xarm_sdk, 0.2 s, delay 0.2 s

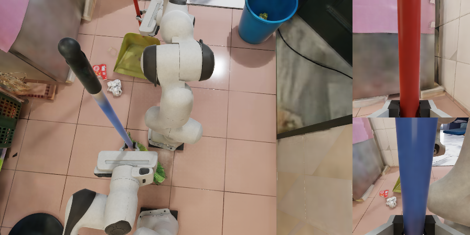R -145 140 464, -12 82 -56, 99 9 -9, 19. L -224 796 314, -96 22 -16, 23 97 -2, 19. Camera 26 101 1216, -2 21 -98, 100 9 0
right.set_servo_cartesian([-144.6, 139.7, 464.5, -170.8, -55.5, 87.4])
right.set_gripper_position(204)
left.set_servo_cartesian([-223.8, 795.9, 314.1, -172.0, -80.5, 159.0])
left.set_gripper_position(208)

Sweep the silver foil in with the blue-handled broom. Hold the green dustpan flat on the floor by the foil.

right.set_servo_cartesian([-250.5, 194.9, 462.3, -175.5, -58.7, 81.1])
right.set_gripper_position(0)
left.set_servo_cartesian([-208.3, 776.7, 315.3, -175.1, -80.5, 149.9])
left.set_gripper_position(0)
